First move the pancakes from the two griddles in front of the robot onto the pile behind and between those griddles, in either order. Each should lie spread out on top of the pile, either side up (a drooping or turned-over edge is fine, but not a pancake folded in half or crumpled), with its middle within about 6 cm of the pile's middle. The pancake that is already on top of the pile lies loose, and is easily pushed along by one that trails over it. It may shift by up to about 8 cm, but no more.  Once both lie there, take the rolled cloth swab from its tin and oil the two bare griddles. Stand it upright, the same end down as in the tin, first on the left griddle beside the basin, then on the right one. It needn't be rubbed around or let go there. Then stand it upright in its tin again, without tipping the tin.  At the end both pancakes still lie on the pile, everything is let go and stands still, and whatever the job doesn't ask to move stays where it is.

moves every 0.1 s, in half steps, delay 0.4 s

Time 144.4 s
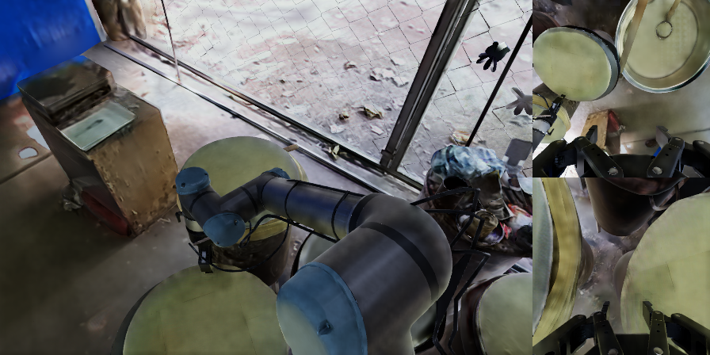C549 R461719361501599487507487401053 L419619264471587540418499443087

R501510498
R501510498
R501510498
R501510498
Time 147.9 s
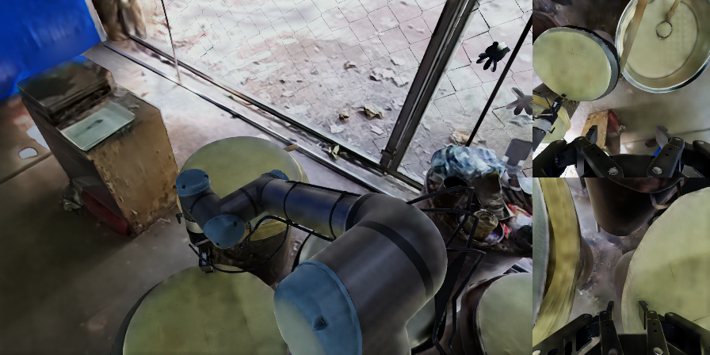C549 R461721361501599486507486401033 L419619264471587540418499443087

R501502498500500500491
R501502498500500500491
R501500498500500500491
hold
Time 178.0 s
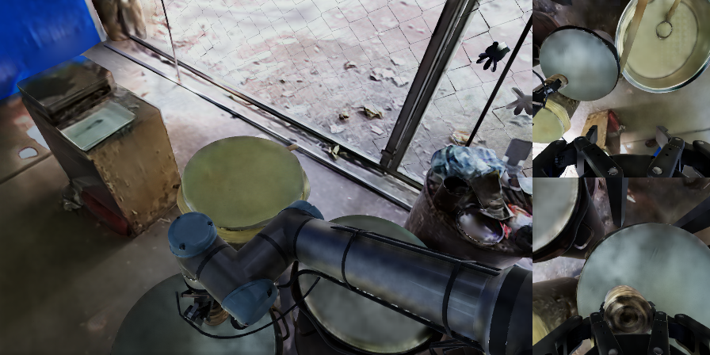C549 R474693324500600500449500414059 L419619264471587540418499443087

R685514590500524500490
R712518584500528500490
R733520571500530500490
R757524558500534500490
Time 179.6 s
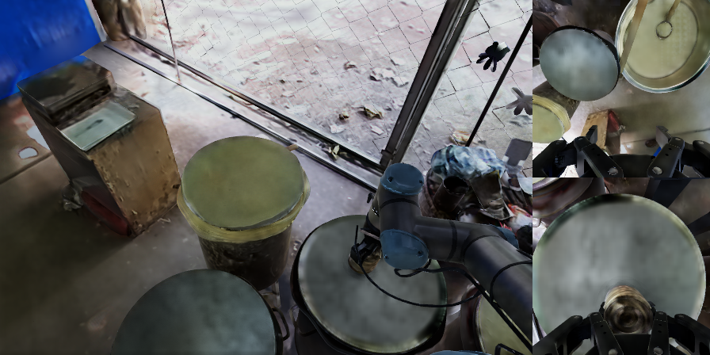C549 R569702357500600500416500445059 L419619264471587540418499443087

hold
hold
hold
hold
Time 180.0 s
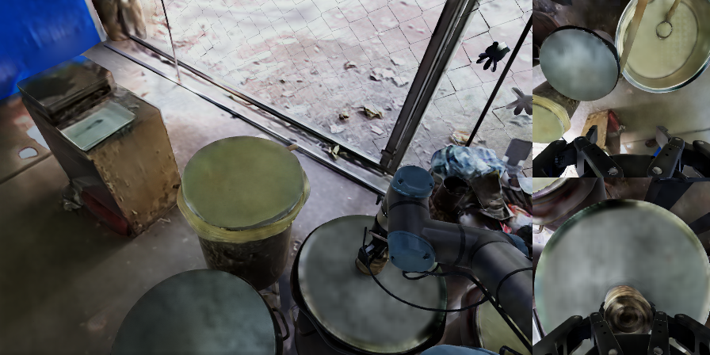C549 R572702356500600500415500447059 L419619264471587540418499443087

hold
R500502500
hold
R500506500
R500506500
R500506500
R500508500
R500508500
R500508500
R500508500
R500508500
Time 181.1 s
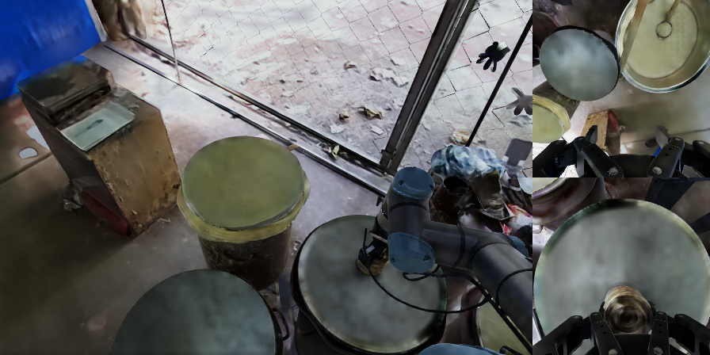C549 R573703356500600501415500447059 L419619264471587540418499443087

R500508500
R500508500
R500508500
R500508500
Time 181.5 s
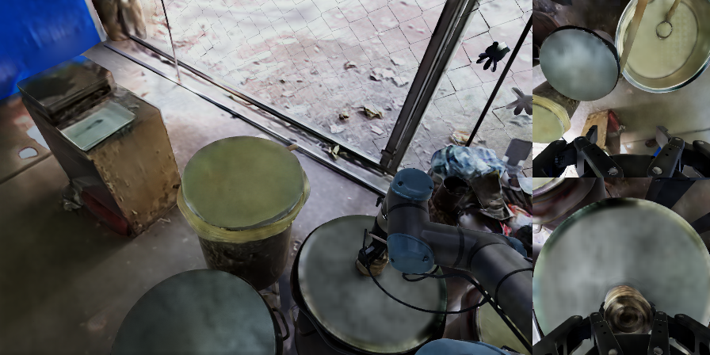C549 R573704356500600500415500447059 L419619264471587540418499443087

R500506500
R500506500
R500506500
R500506500
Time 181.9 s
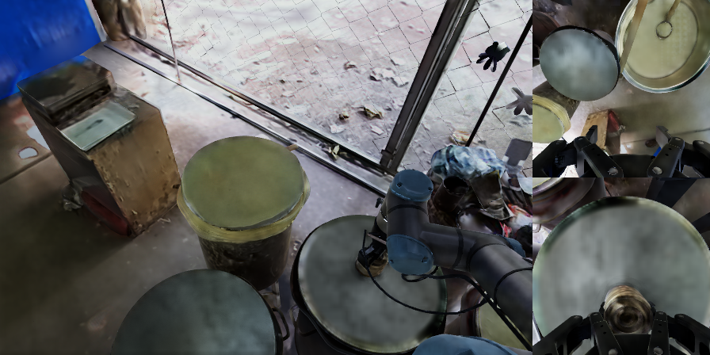C549 R573705356500600500415500447059 L419619264471587540418499443087

R501508498
R501506498
R501506498
R500506500
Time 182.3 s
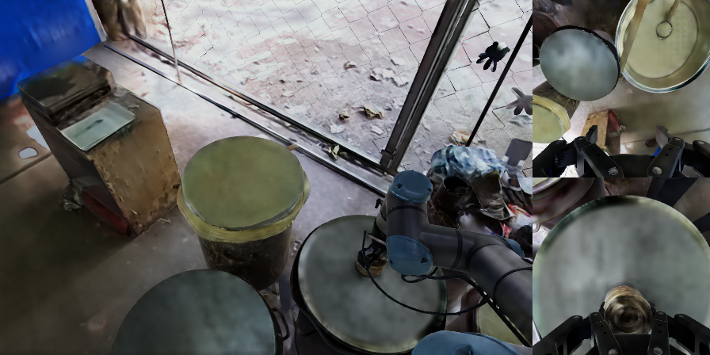C549 R573706356500600500415500447059 L419619264471587540418499443087

R500508500
R500508500
R500500500
R500500500
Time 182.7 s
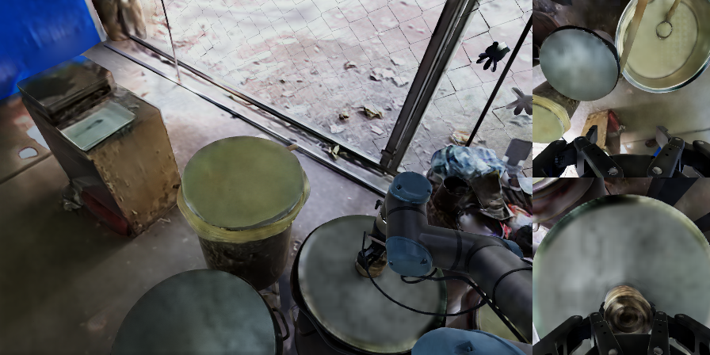C549 R573706356500600500415500447059 L419619264471587540418499443087

R500498500
R499496497
R499494497
R498492496
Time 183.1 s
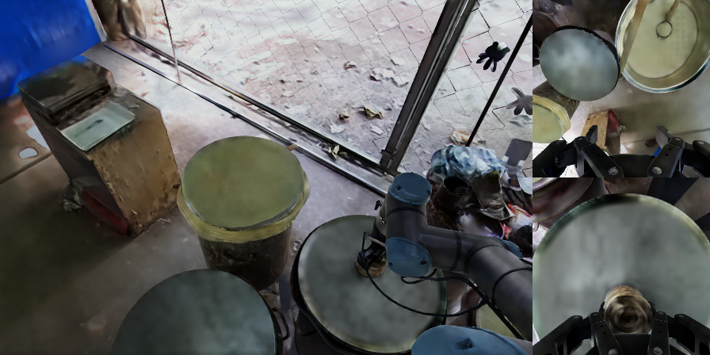C549 R573707356500600501415500447059 L419619264471587540418499443087

R498494496
R498496499
R500498500
R499500502
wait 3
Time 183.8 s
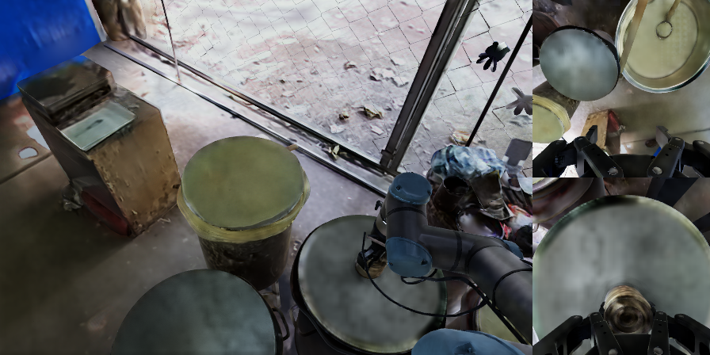C549 R573706356500600500415500447059 L419619264471587540418499443087

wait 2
R502474501
R506446502
R528412511
R550384518
R583374530
R608372539
R591402532
R569432523
R540462511
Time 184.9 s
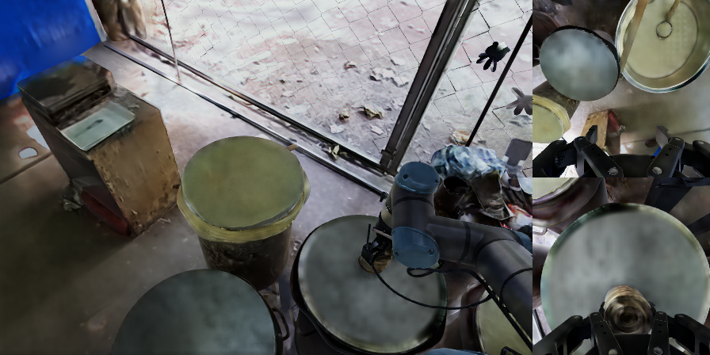C549 R575698357500600500415500447059 L419619264471587540418499443087

R522480507
R511490502
R506494502
R503496499
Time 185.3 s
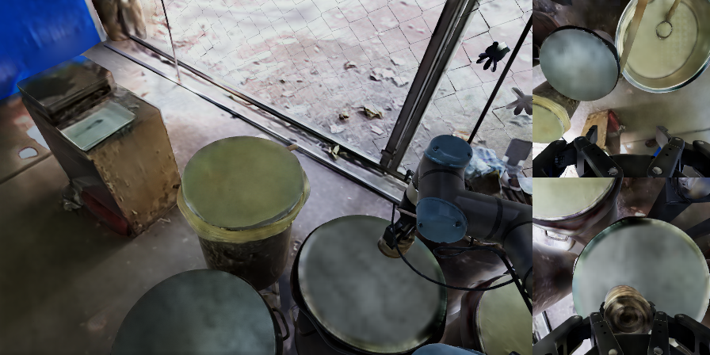C549 R586686361500600500415500447059 L419619264471587540418499443087

hold
hold
hold
hold
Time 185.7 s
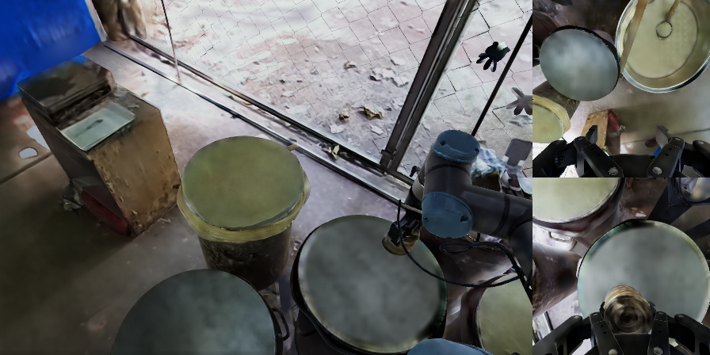C549 R588684362500600500415500447059 L419619264471587540418499443087

R515502514500504500490
R561504549500516500490
R634510598500532500490
R719524640500550500490
R695524622500544500490
R755544632500554500490
R697540593500540500490
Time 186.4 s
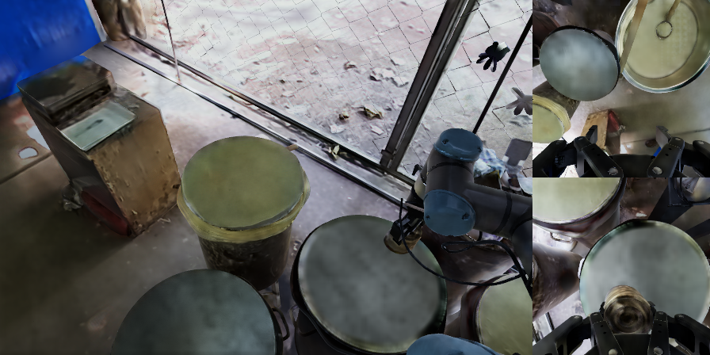C549 R590683363500600500414500449059 L419619264471587540418499443087

R751562594499548502490
R693552566499536502490
R735570563499544502490
R741580550500544500490
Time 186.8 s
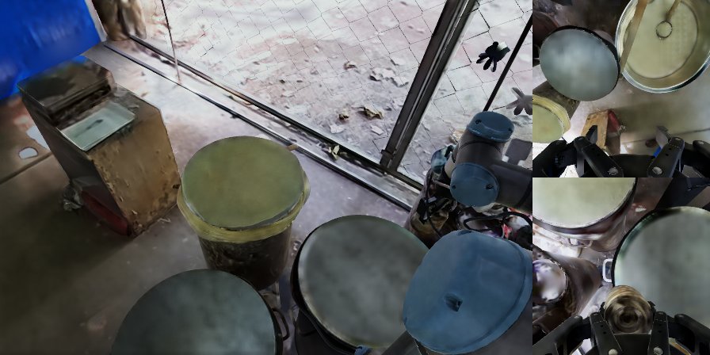C549 R615686379500600500406500466059 L419619264471587540418499443087

R693568536500536500490
R661560523500530500490
R604542512500518500490
R562526507500512500490
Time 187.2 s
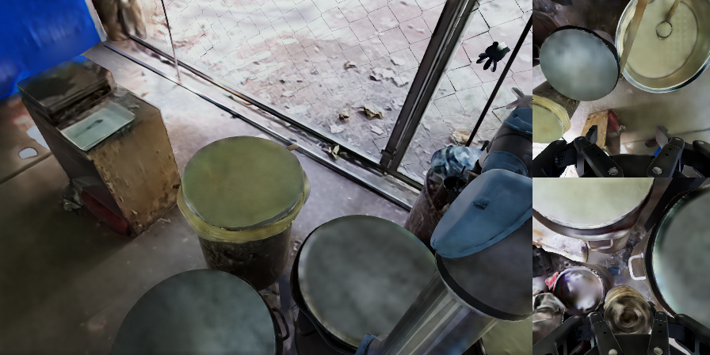C549 R641692388500600500401500483059 L419619264471587540418499443087

R534516503500506500490
R518510502
R509506501
R504504500
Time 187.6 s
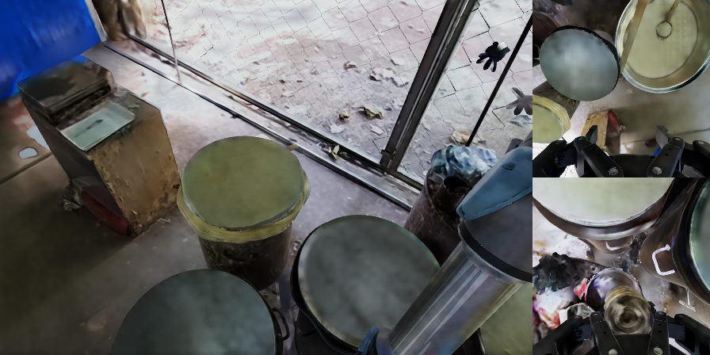C549 R661699392500600500400500496059 L419619264471587540418499443087

R502504501
hold
hold
hold
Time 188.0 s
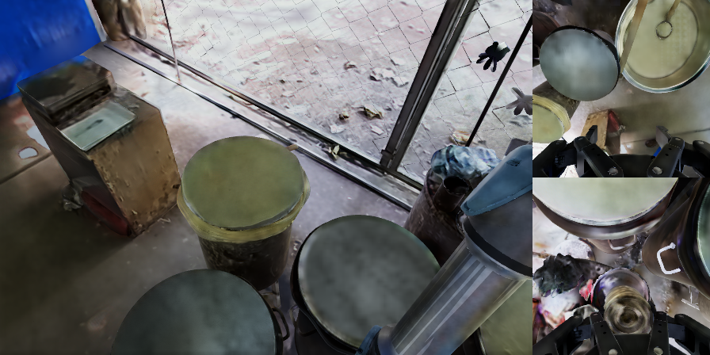C549 R665701392500600500400500498059 L419619264471587540418499443087

hold
hold
R498510499
R497522501
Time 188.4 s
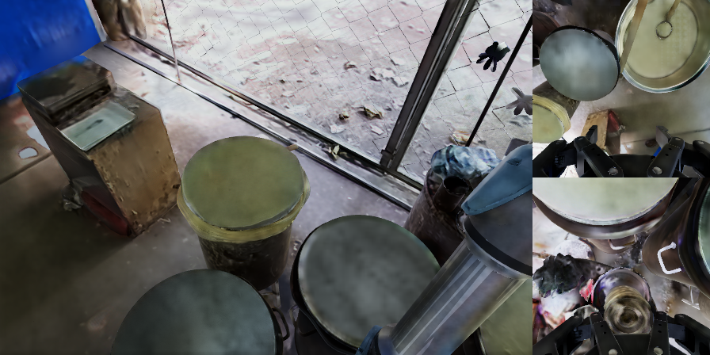C549 R665701392500600500400500498059 L419619264471587540418499443087

R497534501
R498538499
R498542499
R498544499
R498548499
R498550499
R498542499
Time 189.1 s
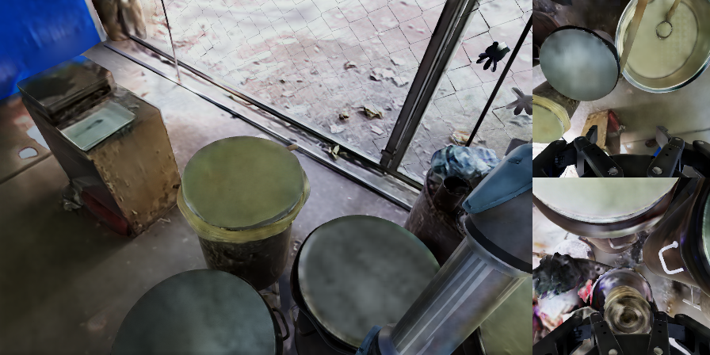C549 R665704392500600500400500498059 L419619264471587540418499443087

R498538499
R498536499
R498526499497500501529
R498518499497500501529
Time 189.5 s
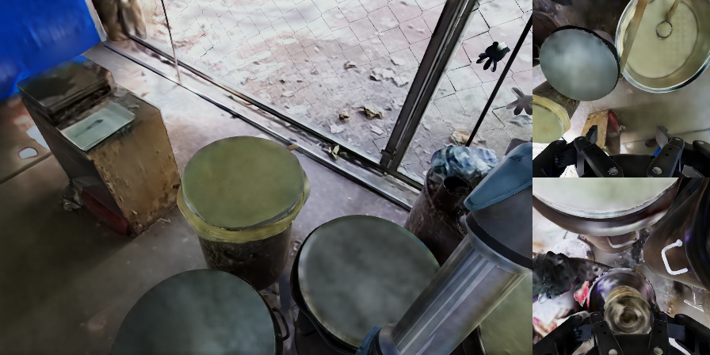C549 R665710392500600500400500498059 L419619264471587540418499443087

R498512499498500499529
R498506499500500500529
R500502500500500500526
R498502499500500500510
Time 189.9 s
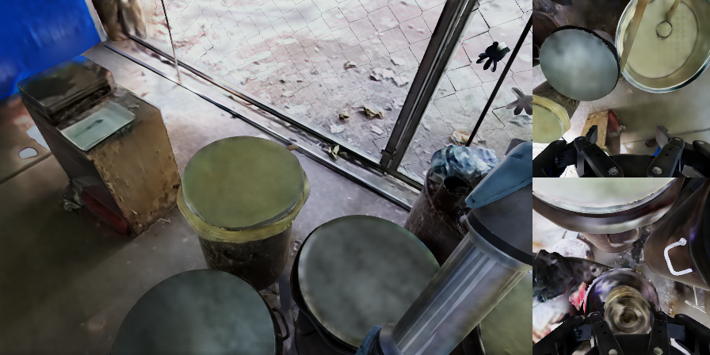C549 R665714392500600500400500498059 L419619264471587540418499443087

hold
hold
hold
hold
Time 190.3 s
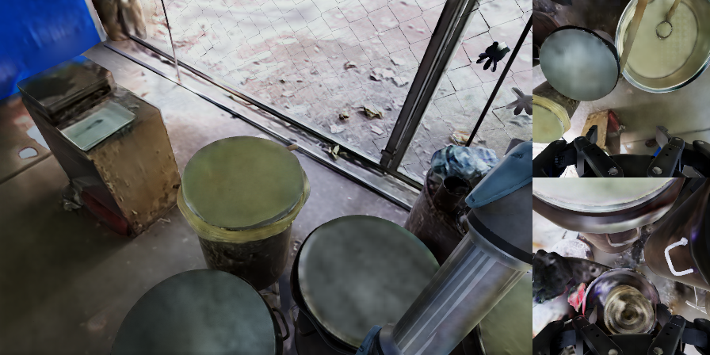C549 R665715392500600500400500498088 L419619264471587540418499443087

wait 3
R500474500
R500448500
R500404500
R501366503
R501340503
R501324503
R502360501
R500402500
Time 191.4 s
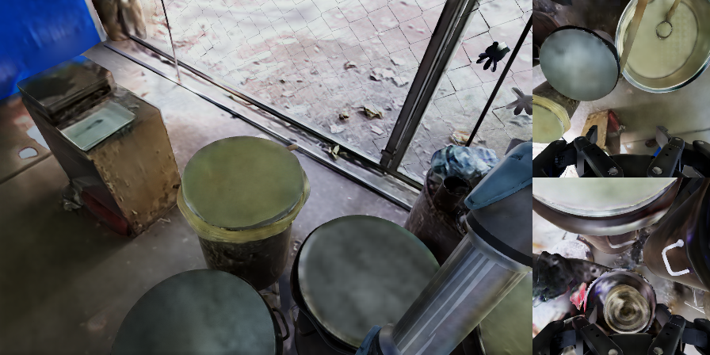C549 R664710392500600499400500498088 L419619264471587540418499443087

R500442500
R500470500
R500484500
R500490500
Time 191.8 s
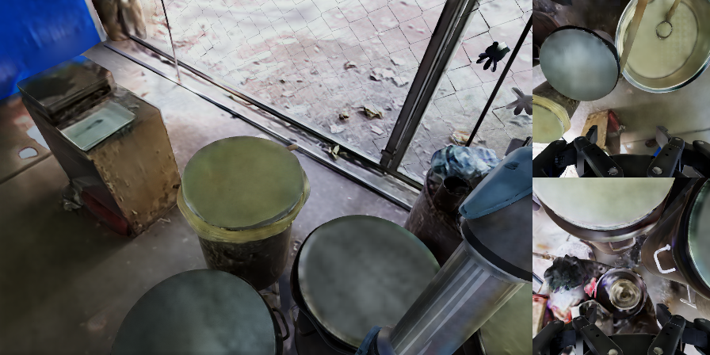C549 R665692392500600499400500498088 L419619264471587540418499443087

R500494500
hold
hold
hold
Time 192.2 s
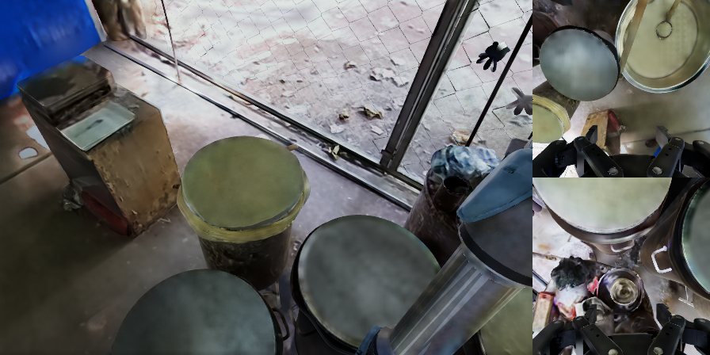C549 R665687392500600499400500498088 L419619264471587540418499443087

hold
hold
hold
hold
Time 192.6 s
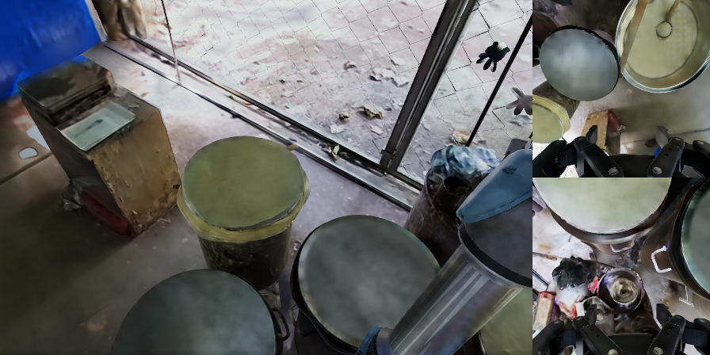C549 R665686392500600500400500498088 L419619264471587540418499443087

hold
hold
hold
hold
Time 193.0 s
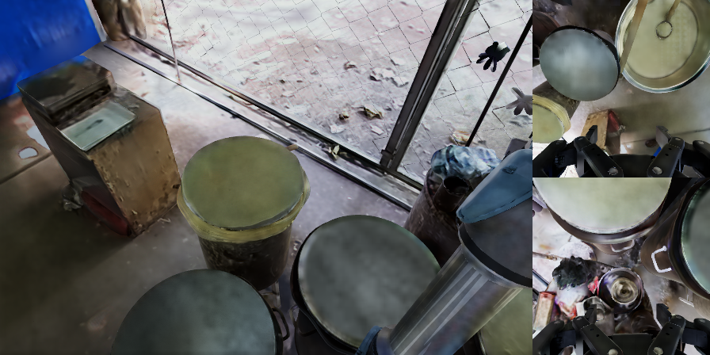C549 R665686392500600500400500498088 L419619264471587540418499443087

hold
hold
hold
hold
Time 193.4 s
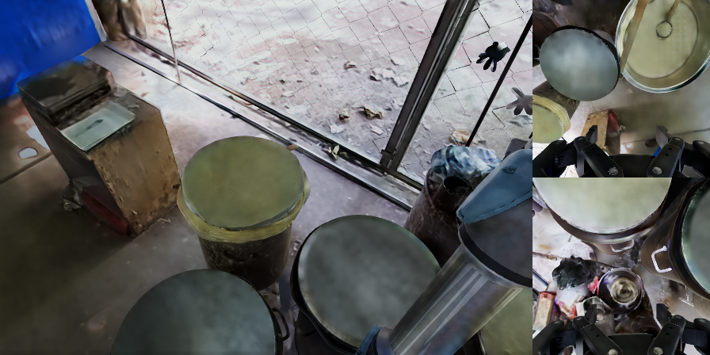C549 R665686392500600500400500498088 L419619264471587540418499443087

done
